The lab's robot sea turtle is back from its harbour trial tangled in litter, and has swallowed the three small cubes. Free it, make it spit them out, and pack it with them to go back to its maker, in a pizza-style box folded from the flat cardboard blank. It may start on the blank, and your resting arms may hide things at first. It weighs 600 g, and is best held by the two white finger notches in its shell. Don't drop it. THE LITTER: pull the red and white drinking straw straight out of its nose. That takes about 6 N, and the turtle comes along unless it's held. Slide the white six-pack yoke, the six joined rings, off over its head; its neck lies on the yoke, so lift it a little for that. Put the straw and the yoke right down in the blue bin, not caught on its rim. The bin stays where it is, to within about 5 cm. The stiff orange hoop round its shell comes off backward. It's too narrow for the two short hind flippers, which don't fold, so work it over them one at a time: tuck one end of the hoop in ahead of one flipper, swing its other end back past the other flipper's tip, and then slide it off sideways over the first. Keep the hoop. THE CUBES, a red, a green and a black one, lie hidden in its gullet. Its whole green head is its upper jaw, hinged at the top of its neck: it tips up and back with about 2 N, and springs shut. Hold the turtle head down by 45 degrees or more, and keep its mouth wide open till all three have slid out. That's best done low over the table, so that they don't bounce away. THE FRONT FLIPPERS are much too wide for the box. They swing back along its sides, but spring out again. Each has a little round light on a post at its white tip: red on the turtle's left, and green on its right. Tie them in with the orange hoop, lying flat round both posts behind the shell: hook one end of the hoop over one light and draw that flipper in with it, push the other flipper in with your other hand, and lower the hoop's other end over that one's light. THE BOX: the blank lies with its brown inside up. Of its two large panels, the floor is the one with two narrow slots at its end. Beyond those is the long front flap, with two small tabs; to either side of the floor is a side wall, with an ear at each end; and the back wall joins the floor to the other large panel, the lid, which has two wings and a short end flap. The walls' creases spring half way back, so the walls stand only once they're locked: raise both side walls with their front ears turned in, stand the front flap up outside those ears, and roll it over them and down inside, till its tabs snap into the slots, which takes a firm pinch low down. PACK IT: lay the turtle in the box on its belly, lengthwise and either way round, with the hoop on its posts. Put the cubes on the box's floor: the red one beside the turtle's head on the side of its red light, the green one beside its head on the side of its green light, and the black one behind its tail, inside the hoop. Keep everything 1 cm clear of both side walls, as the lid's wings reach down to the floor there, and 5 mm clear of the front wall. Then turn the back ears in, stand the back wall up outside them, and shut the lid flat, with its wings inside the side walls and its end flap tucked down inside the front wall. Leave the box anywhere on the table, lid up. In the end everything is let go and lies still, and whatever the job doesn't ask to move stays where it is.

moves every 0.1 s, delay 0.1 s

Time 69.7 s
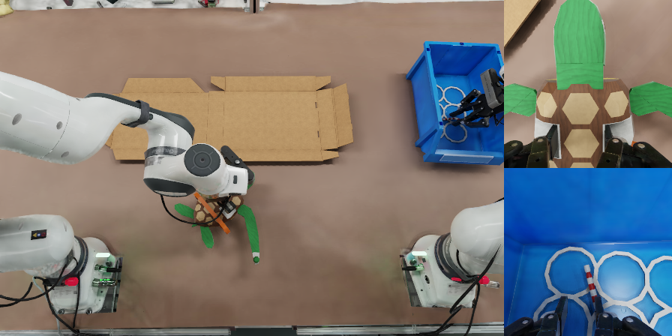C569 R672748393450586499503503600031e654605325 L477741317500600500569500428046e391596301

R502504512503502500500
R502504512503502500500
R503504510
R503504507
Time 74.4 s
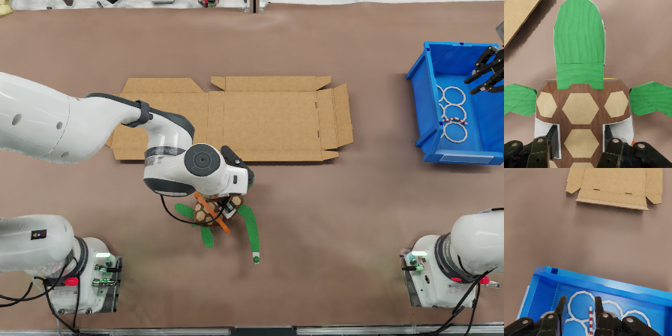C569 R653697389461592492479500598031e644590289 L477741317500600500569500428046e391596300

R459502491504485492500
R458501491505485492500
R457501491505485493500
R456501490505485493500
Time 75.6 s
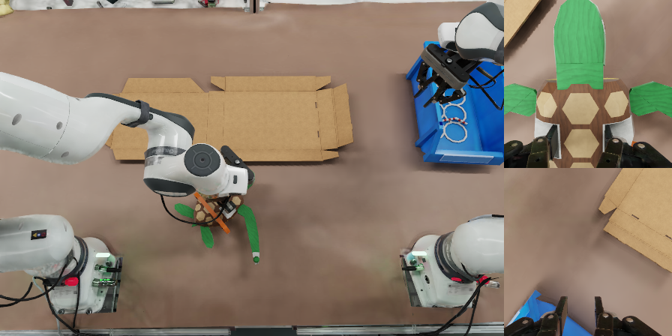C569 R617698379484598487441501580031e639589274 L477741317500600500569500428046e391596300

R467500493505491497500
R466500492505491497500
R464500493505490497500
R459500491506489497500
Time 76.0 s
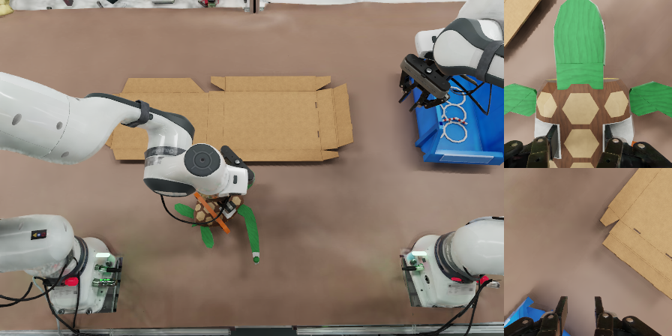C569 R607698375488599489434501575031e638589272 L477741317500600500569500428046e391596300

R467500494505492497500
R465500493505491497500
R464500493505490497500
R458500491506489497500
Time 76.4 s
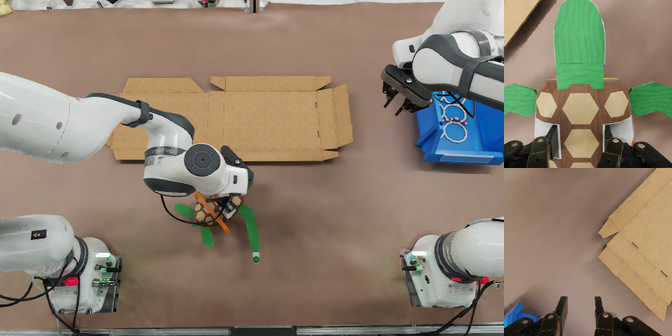C569 R595698371494599492426501567031e637589270 L477741317500600500569500428046e391596300

R466500494505492498500
R464500493505491498500
R463500492505490498500
R457500490505489498500
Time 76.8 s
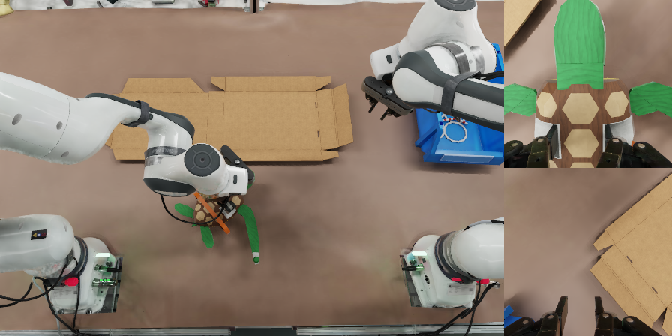C569 R586698368497600495420501560031e636590269 L477741317500600500569500428046e391596300

R465500493504491499500
R463499491505490499500
R462499490505489499500
R456499487506488498500
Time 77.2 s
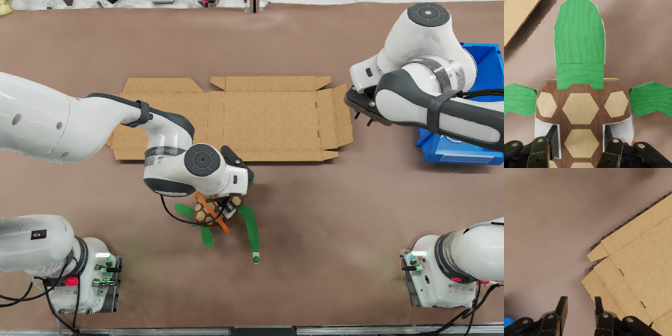C569 R576699364500600499415501552031e636590268 L477741317500600500569500428046e391596300

R464498490504491499500
R463498487505490499500
R462498486505489499500
R458498482506487499500
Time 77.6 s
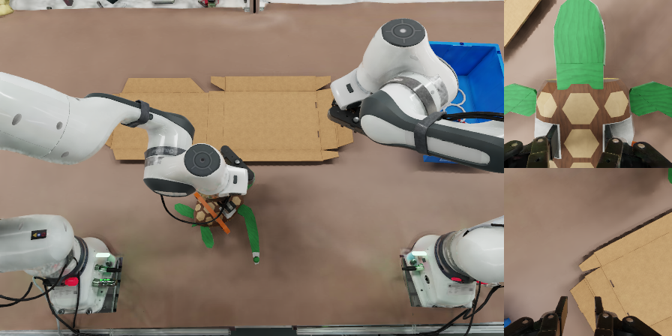C569 R566699358503600504410501543031e635590267 L477741317500600500569500428046e391596300

R465498486504490500500
R465498482505489500500
R465497480505488500500
R461497475506487500500e502500500
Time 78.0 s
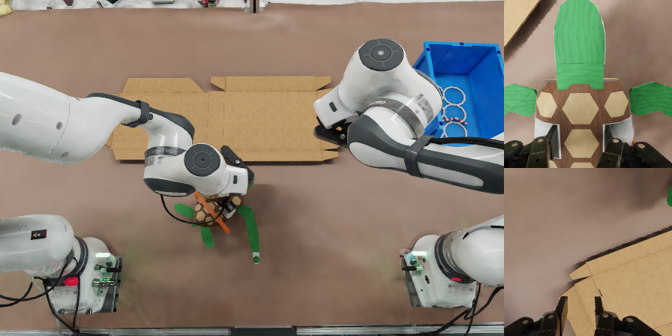C569 R557699352505599509405501532031e635590266 L477741317500600500569500428046e391596300

R468497480505490501500
R468497477505489501500
R468498476505488501500
R466499471506487501500
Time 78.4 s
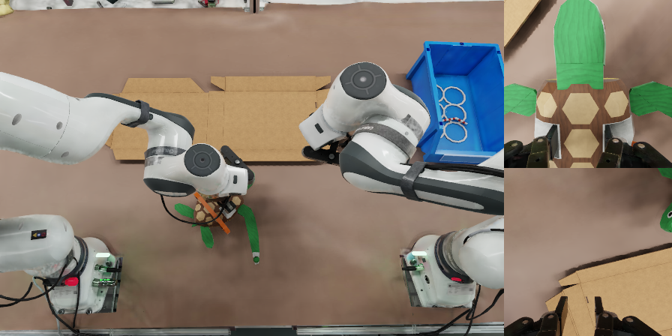C569 R549698344504599515402501521031e635590265 L477741317500600500569500428046e391596300

R472499477505490501500
R471498475505489501500
R470498474506488501500
R466498470507486501500
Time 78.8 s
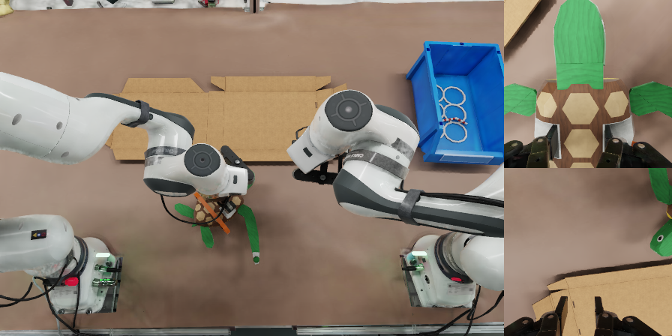C569 R541699336503598521400501510031e635590263 L477741317500600500569500428046e391596300

R472498475505489501500
R470498474505489502500
R467497474505487502500
R462497471506485502500
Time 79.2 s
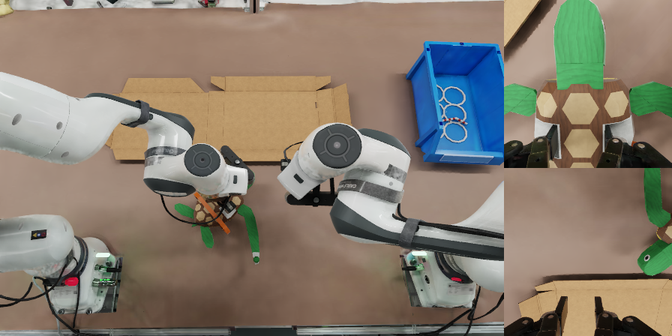C569 R534699327501596527400502498031e635591261 L477741317500600500569500428046e391596300

R468497477504489502500
R465498475504488502500
R461499474504487503500
R456500470505485503500
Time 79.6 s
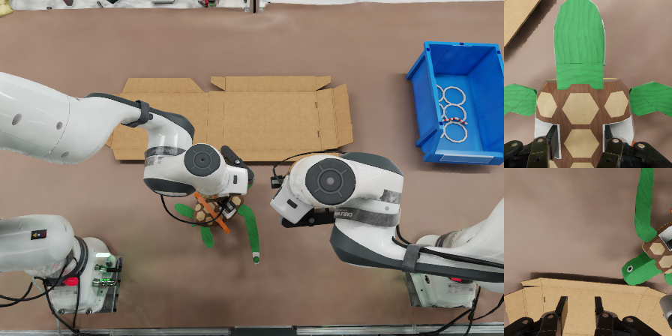C569 R527698320497594534401502486031e635591260 L477741317500600500569500428046e391596300

R452501466504483503500
R450503464504482503500
R452503467502483503500
R450504468502483504500
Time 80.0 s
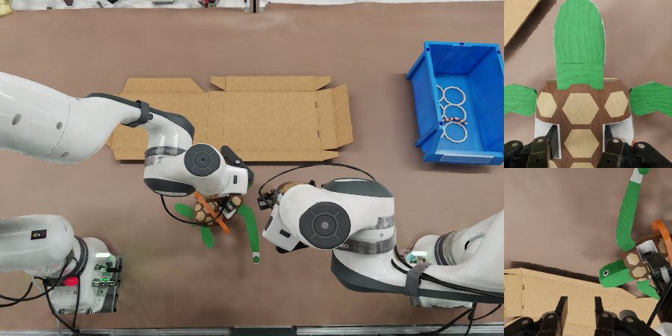C569 R517697311489590542405503470031e633591260 L477741317500600500569500428046e391596300

R449505469502483504500
R452505471502484504500
R452510471501484504500
R451514470501483504500
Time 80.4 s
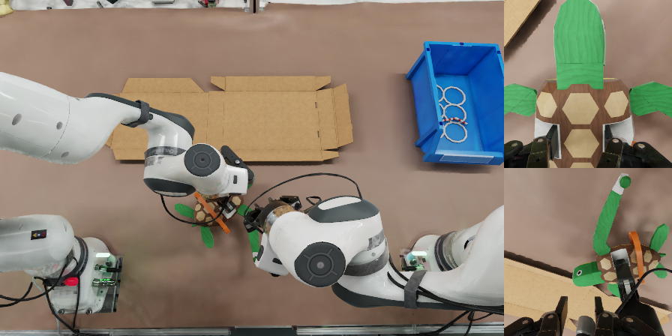C569 R507698302479586547411504454031e629591263 L477741317500600500569500428046e391596300

R452517471500484504500
R455527472498486503500
R458534474497488503500
R462539476495490502500
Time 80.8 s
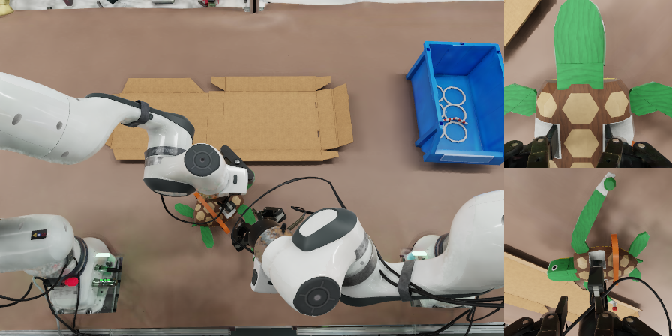C569 R498702296469580551420506441031e622592271 L477741317500600500569500428046e391596300

R470533480493493500500
R476532484492496499500e464517553
R481528488494498499500
R485525491496499500500
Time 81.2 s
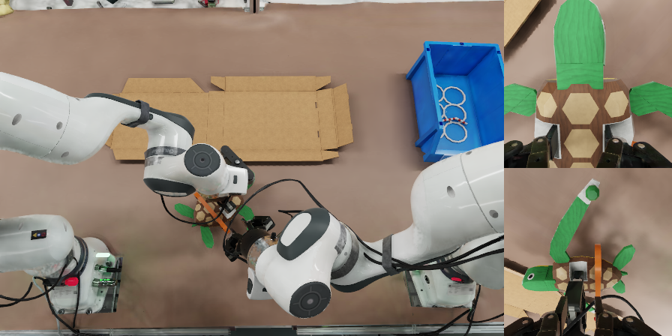C569 R492712292464581547425504435031e612594287 L477741317500600500569500428046e391596300

R488522492497499500500
R489520492497499500500
R490517494497500500500
R490516494496500500500
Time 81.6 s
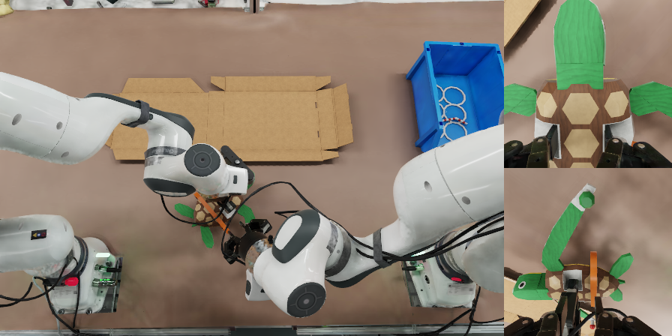C569 R491717291463580546426504433031e607597292 L477741317500600500569500428046e391596300

R490515494496500500500
R490515494497500500500
R490515494497500499500
R491513494497500499500
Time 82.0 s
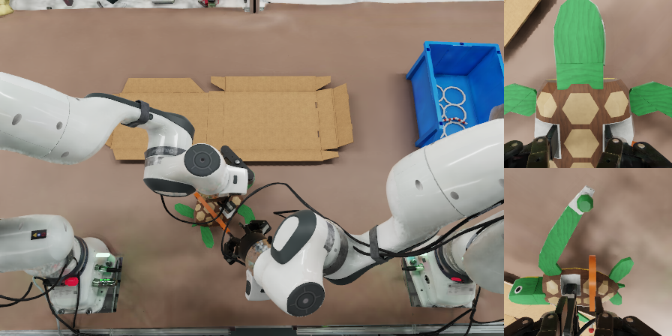C569 R490720291462580546426504433031e605598294 L477741317500600500569500428046e391596300

R491511494496501499500
R491508495496501500500
R492507495497501500500
R492506495
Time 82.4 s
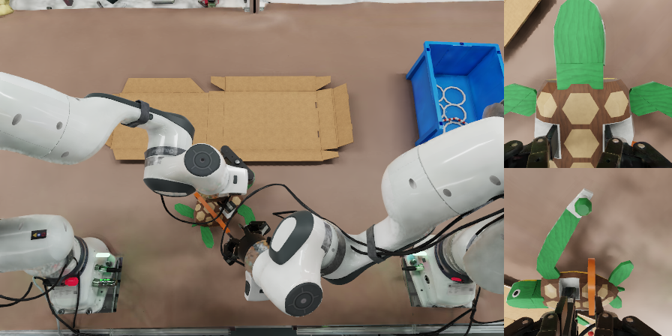C569 R490722291463581546426504433031e604599295 L477741317500600500569500428046e391596300

R493506495
R493506495
R493506495497500499500
R493506496497500499500
R493506496497500499500
R493506496497500499500
R493506496497500499500
R493506495497500499500
R493506496
R495505496
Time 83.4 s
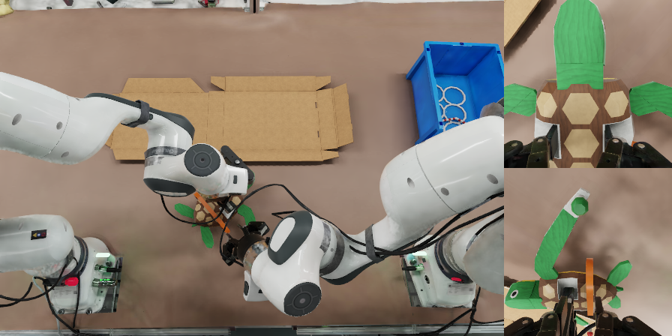C569 R489722290463581545426503433031e604599296 L477741317500600500569500428046e391596300

R496504497
R497503498
R498502498
R498501499
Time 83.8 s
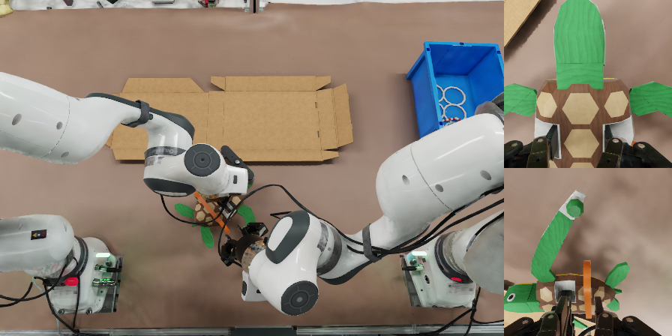C569 R488723290463582544425502434031e603600297 L477741317500600500569500428046e391596300

R498501499
R498501499
R498501499
R498501499
R498501499
R498501499
R499501499
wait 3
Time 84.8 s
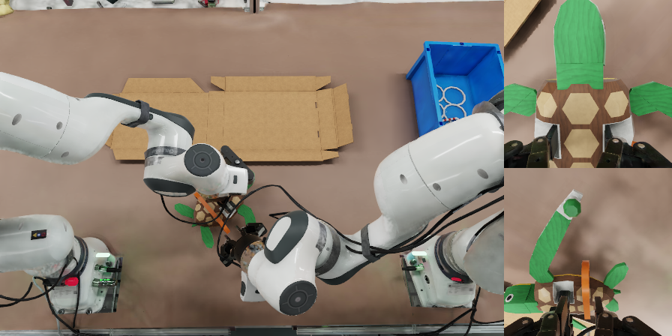C569 R488723290463582544425502433031e602601297 L477741317500600500569500428046e391596300

hold
R496509505
R492517509499499501500
R488525513
R486530513497500501500
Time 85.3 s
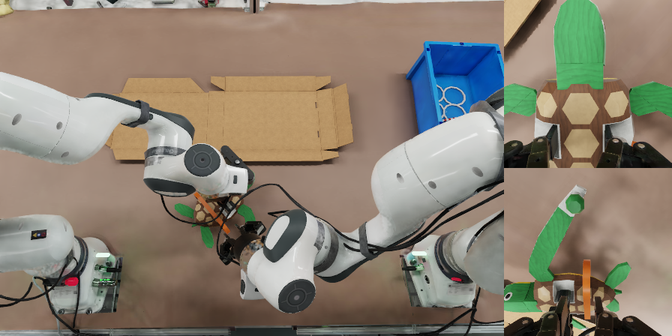C569 R487725292463581545427504432031e601602299 L477741317500600500569500428046e391596300

R486529510496501502500
R487525507496501502500
R489519504496502502500
R490514502497502502500
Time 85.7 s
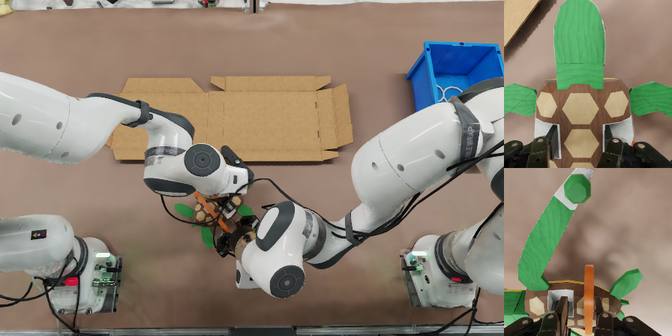C569 R484734297463583543427503431031e595608305 L477741317500600500569500428046e391596300

R491511501498502503500
R492509502499501503500
R495506501499502503500
R497503500499502503500
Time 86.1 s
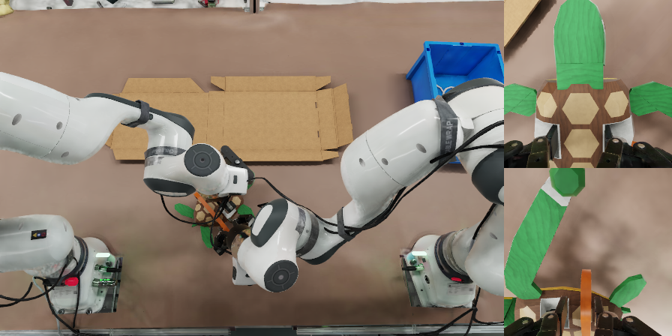C569 R482737298463583542427503431031e592610307 L477741317500600500569500428046e391596300

R498500499499502503500
R498498498499502503500
R499497498499502502470
R499497498499502502470
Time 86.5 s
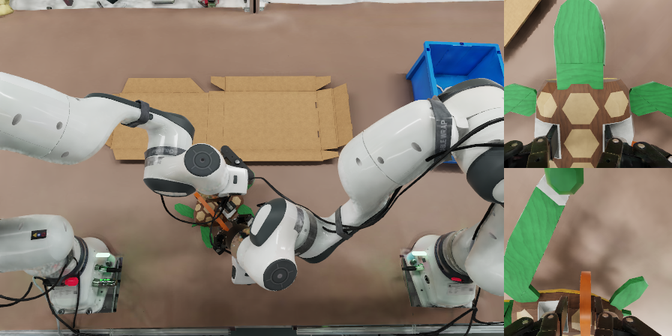C569 R481738298463583542427502431031e591611308 L477741317500600500569500428046e391596300

R499497498499502502470
R500498498499502502486
R500498498499502502489
R500498498499502502489
